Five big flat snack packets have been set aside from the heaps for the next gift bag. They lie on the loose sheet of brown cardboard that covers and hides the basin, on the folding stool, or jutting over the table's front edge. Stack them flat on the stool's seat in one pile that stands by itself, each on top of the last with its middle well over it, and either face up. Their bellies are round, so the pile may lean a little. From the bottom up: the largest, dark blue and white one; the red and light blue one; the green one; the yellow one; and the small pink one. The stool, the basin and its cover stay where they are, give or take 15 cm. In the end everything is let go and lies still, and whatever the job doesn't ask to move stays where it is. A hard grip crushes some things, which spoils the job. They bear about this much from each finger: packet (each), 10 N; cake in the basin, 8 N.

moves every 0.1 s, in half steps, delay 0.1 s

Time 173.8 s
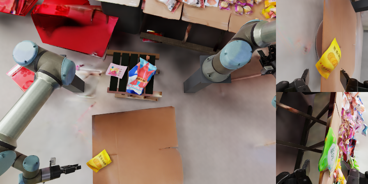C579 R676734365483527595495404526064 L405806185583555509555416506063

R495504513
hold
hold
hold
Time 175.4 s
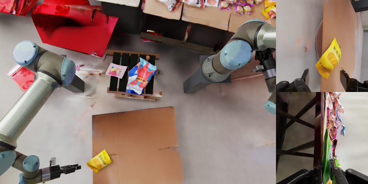C579 R675734369482502598500400502015 L405806185583555509555416506063

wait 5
R500488500506500501500
R500474500514500503500
R500474500514500503500
R500474500512500503500
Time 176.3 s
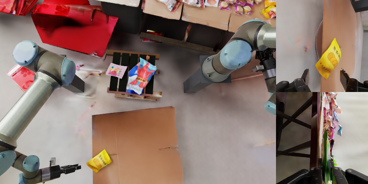C579 R675730370482496598501400496015 L405806185583555509555416506063

R500472502510500503500
R500470500512500503500
R502472496508500501500
R503472492
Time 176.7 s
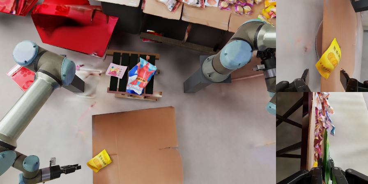C579 R675725370482489598502401490015 L405806185583555509555416506063

R503468488
R503474490
R501486494
R502496498
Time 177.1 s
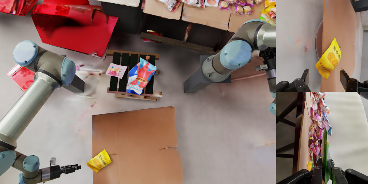C579 R675721368482489598502401489015 L405806185583555509555416506063

hold
hold
R505500485502502500500
R517502450
R528504397502506500500
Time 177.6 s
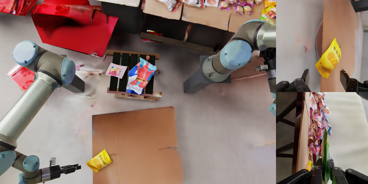C579 R676721365483488598502401489015 L405806185583555509555416506063

R532506340502510502500
R524506293502514502500
R500504255504514502500
R465502230502516500500
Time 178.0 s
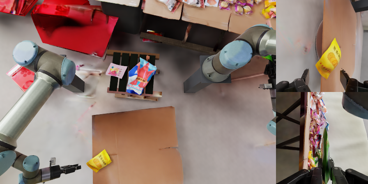C579 R681722331490487599501401487015 L405806185583555509555416506063

R424502220502516500500
R385500228502518500500
R349498250502516500500
R326496282502516500500
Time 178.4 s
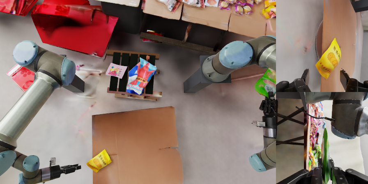C579 R662722281501486599500401486015 L405806185583555509555416506063

R318496321500514500500
R330494364500512500500
R360494407500508500500
R410496447
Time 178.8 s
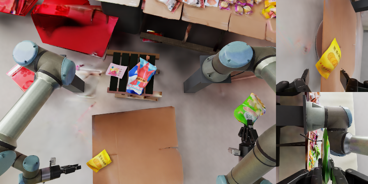C579 R631721253508487599499401487015 L405806185583555509555416506063

R460500478
R491500495
hold
hold
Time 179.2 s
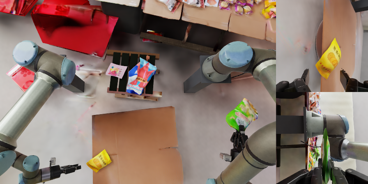C579 R626721250509486599498401486015 L405806185583555509555416506063

hold
R486504499500502500500
R449512495
R393524493498506498500
R339536498496506498500
R294546510492510497500
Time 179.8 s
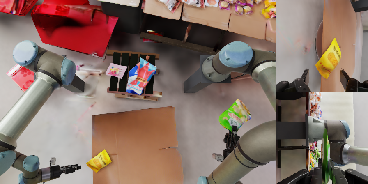C579 R610724249512487599497401488015 L405806185583555509555416506063

R260556534492510497500
R237560560492510499500
R228564593492510501500
R231564625490510501500
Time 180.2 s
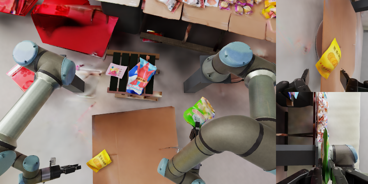C579 R564735259517493598496400493015 L405806185583555509555416506063

R246564654492512503500
R272560673492512503500
R303556682494510505500
R339548679494508505500
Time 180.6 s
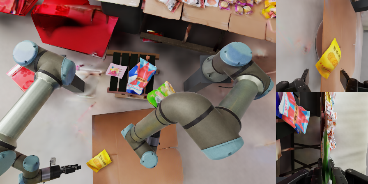C579 R521746289525498597498400499015 L405806185583555509555416506063

R377540659498508504500
R414528625498506502500
R450518579
R479508536
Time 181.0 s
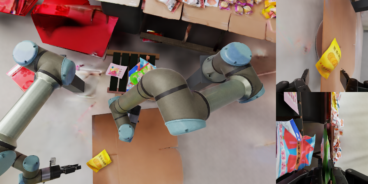C579 R502751313528500596500400500015 L405806185583555509555416506063

R497504510
hold
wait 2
R502514502494502503500
R502526504488502505500
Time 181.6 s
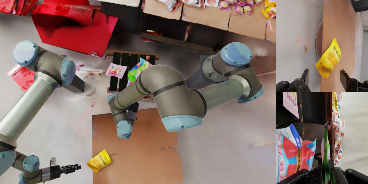C579 R502752314528500596500400500015 L405806185583555509555416506063

R502532504482500506500
R498526504484500506500
R498522502486500503500
R498520500490500503500
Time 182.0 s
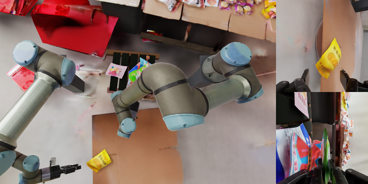C579 R502758315528511595503401510015 L405806185583555509555416506063

R500512502479500506518
R501506506467500511518
R501504508457500514525
R501508506457500514511
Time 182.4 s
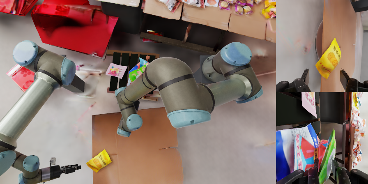C579 R503761316527529592508404528033 L405806185583555510555416506063

R498510502465500510509
R498506498475500507500
R492504485488500503500
R491504475494500503500
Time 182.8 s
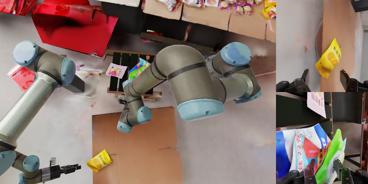C579 R503763316525546585512411545042 L405806185583555510555416506063

R489504467
R491506469
R492504477
R492502477
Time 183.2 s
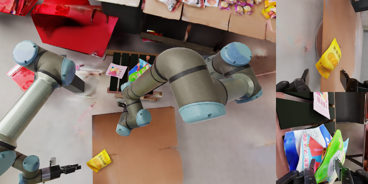C579 R501763311525547585513412545042 L405806185583555510555416506063

R493500475
R491500467
R491498467
R492498477
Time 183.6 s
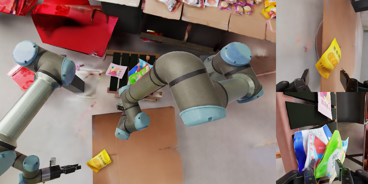C579 R499763306525547585513412545042 L405806185583555510555416506063

R494488484500500500522
R497480488500500500522
R495474486500500502521
R493470487500500502507
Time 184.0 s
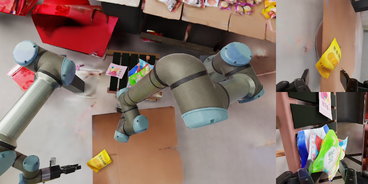C579 R499761303525547585512412545064 L405806185583555510555416506063

R493468487
R495464486
R495466486
R495476492
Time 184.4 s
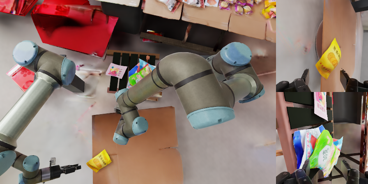C579 R498756301525546585512411545064 L405806185583555510555416506063

R495476490
R495472490
R495466486
R493466489
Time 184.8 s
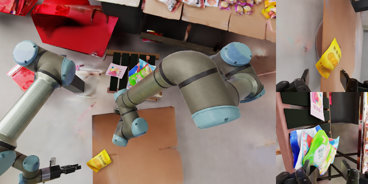C579 R498751300525546585512411545064 L405806185583555510555416506063

R495476490
R495486494
R498496496
R498496498
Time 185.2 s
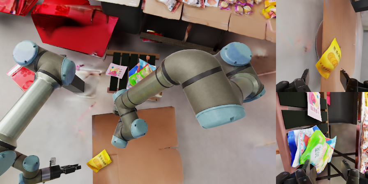C579 R497749299525546585513411545064 L405806185583555510555416506063

R498496498
hold
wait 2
R513498485
R551492447502492500500
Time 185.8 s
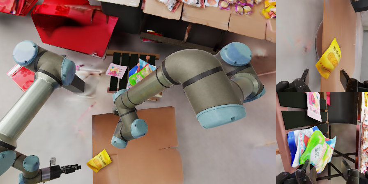C579 R498748298525547585513412545064 L405806185583555510555416506063

R605484401506484497500
R658474372510476495500
R690468373512474495500
R706462391514472499500
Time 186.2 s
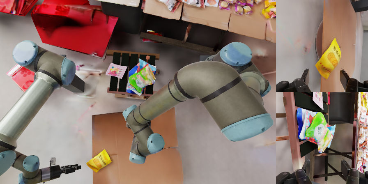C579 R522744278515542589505409542064 L405806185583555510555416506063

R697462422514474501500
R664466452514478501500
R606476477510486501500
R548488493504494500500
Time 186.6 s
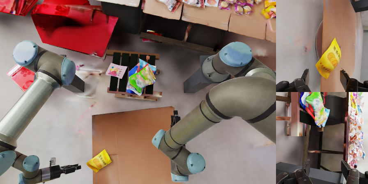C579 R553738267501534594500406534064 L405806185583555510555416506063

R512498501
hold
hold
hold
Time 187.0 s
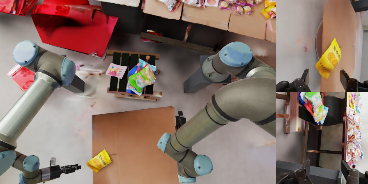C579 R554737267501535594500406535064 L405807185583555510555416506063

L504502502500500498500
L515512505501498490500
L529522507504496478500
L541532508505496467500
L547534507504500461500
L545536508502504462500
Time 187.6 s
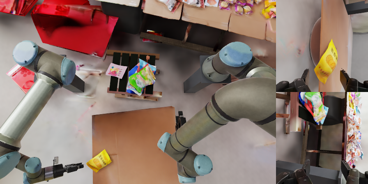C579 R554737267501534594500406534064 L411811186591539512539408505063

L539532504503506466500
L530528501503506474500
L520518498502504484500
L510508499501502494500
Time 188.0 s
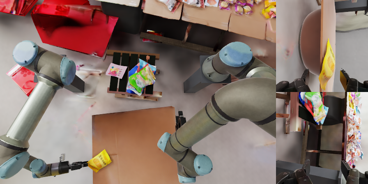C579 R554737267501534594500406534064 L417817187597521510521402502063

hold
hold
hold
hold
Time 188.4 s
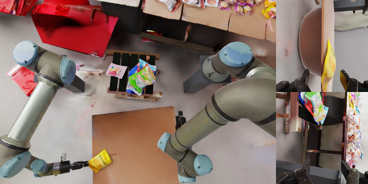C579 R554737267501534594500406534064 L417817187597521509521402501063

L506498501501500488472
L512498501502500476472
L516500500503500468474
L516500502503500468490
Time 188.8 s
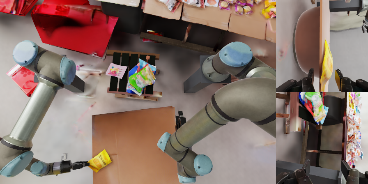C579 R554737267501534594500406534064 L419816187599509510509400500035

L512500503502500480500
L510502503501500490500
L506502501500500500477
L502500500500500500477
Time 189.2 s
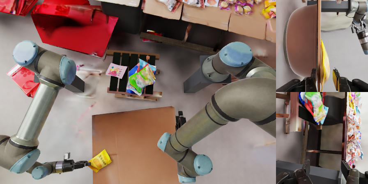C579 R554737267501534594500406534064 L421816187600500510500400500034

L500500500500500500479
L498498498500500500495
hold
hold
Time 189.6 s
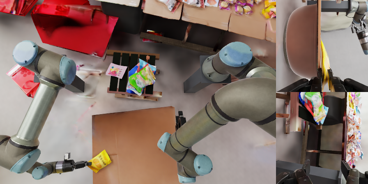C579 R554737267501534594500406534064 L421816187600500510500400500013

hold
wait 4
L500486498499500494500
L502474500501500486500
L502476500501500486500
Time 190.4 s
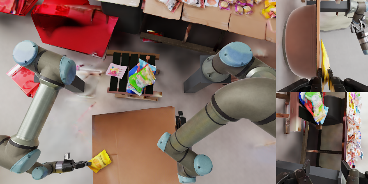C579 R554737267501534594500406534064 L420813186599496510496400500013

L507480505503500488500
L511478505501500490500
L511474505501500488500
L513476505501500492500
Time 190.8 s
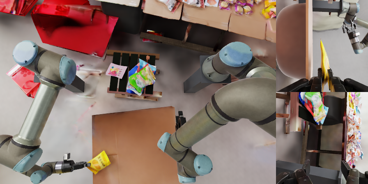C579 R554737267501534594500406534064 L421809187599489509489401499013

L513476505
L515472505502500498500
L510474501
L508486501
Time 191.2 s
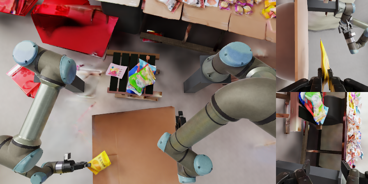C579 R554737267501534594500406534064 L423804187599486509486401499013

L504496502
hold
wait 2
L512498503500498500500
L539486512500494500500
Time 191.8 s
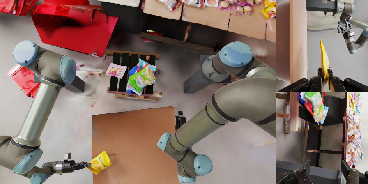C579 R554737267501534594500406534064 L424803188599486509486401499013

L579468530500486502500
L620448552500478504500
L655432579499472506500
L678420609499468506500
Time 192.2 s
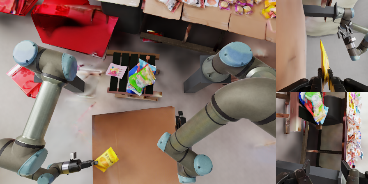C579 R554737267501534594500406534064 L443795196597488521489401497013

L691408642499464506500
L692400676499462508500
L685394709497460508500
L668392735497460506500
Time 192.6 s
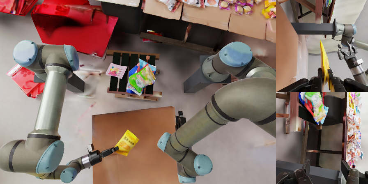C579 R554737267501534594500406534064 L478777227590493544494400496013

L642392755496458504500
L613396766496460504500
L578404766496462504500
L549414752496466504500
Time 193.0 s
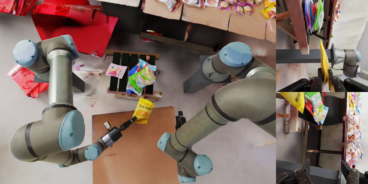C579 R554737267501534594500406534064 L500758274576497565498400498013

L522426727496470504500
L507440690496476502500
L496456643498482502500
L495474587500490500500
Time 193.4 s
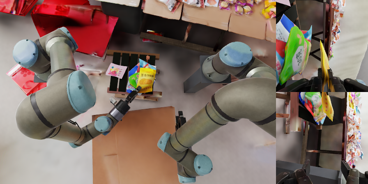C579 R554737267501534594500406534064 L503746311564500577500400500013

L496488537
L499498508
hold
hold
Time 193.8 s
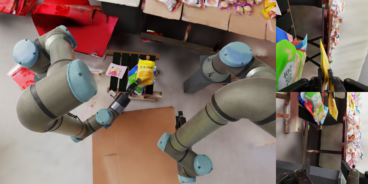C579 R554737267501534594500406534064 L502745316562500578500400500013

hold
L498512502494500505500
L496524502491500507500
L496532502487500511500
L496534502487500511500
L498522502493500507500
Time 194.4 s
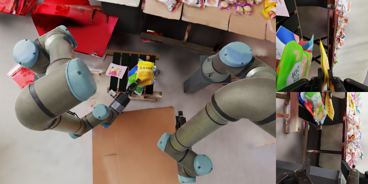C579 R554737267501534594500406534064 L502750316562509578506400507013

L498518502494500505500
L500518500494498505500
L500516504481500516519
L503506508474500523519
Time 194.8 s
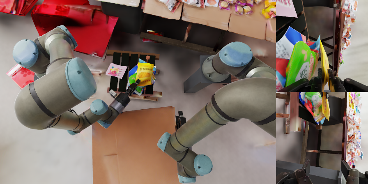C579 R554737267501534594500406534064 L502753316561516577510401513014

L503502510467500527526
L505510506467500527513
L502516502472500523510
L500518500480500518500
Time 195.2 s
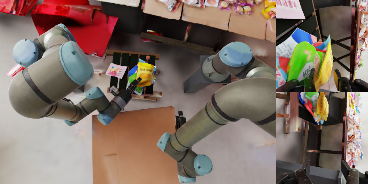C579 R554737267501534594500406534064 L503755317557542571526409533040

L491514489491500509500
L484510481
L479506474
L482504476
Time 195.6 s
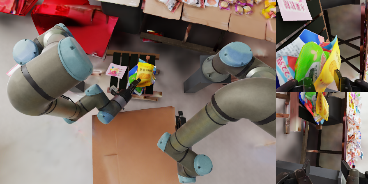C579 R554737267501534594500406534064 L500757315555547569530412536042

L481502474
L481500474
L481500472
L484500476
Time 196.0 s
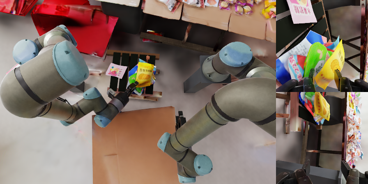C579 R554737267501534594500406534064 L497757311555547569530412536042

L488490481498500500522
L491478487498500500522
L493468489498500500520
L493472491500500500507
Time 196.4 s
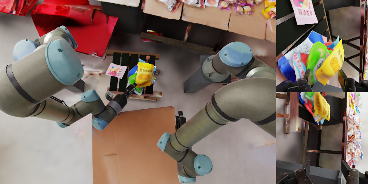C579 R554737267501534594500406534064 L495754308555547569530412537064

L493474493
L493472493
L493470491
L493468491
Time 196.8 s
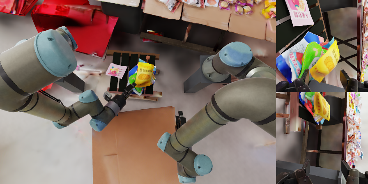C579 R554737267501534594500406534064 L494748306555547569530412536064

L495480492
L495480492
L495478492
L493470489
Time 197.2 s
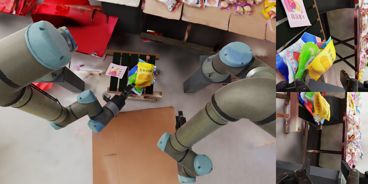C579 R554737267501534594500406534064 L493744305555547569530412536064

L493470489
L495480492
L500490496
hold
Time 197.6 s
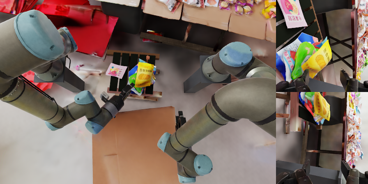C579 R554737267501534594500406534064 L492740304555547569530412536064

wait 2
L497506508498496502500
L489520535493488509500
L475538571486478519500
L460558600479468530500
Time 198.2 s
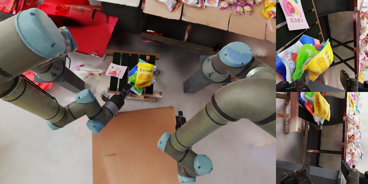C579 R554737267501534594500406534064 L490743310548553570532415542064

L443570610469462535500
L430578609458460538500
L421576596447464537500
L423568578441468534500
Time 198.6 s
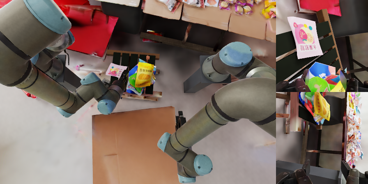C579 R554737267501534594500406534064 L478757329516577562536437569064

L427554555436472528500
L439538534436478518500
L452520519437484510500
L465506510442490502500
